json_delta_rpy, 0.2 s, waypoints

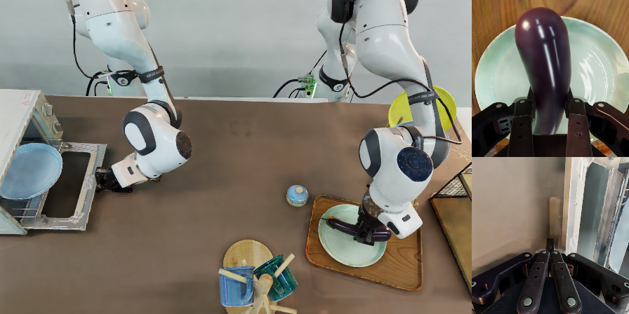R 529 -396 9, 0 -77 -64, 0 -64 77, 0. L 675 342 35, -1 3 -100, 97 -26 -2, 32. Camera 1045 -51 890, -59 6 -81, 2 100 6

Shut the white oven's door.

{"right": {"position": {"x": -0.1, "y": -2.7, "z": 2.0}, "rotation": {"roll": -0.2, "pitch": -0.2, "yaw": -0.2}}, "left": {"position": {"x": 8.0, "y": -5.8, "z": -13.8}, "rotation": {"roll": -2.1, "pitch": -0.4, "yaw": -0.4}, "grip": 0.00}}
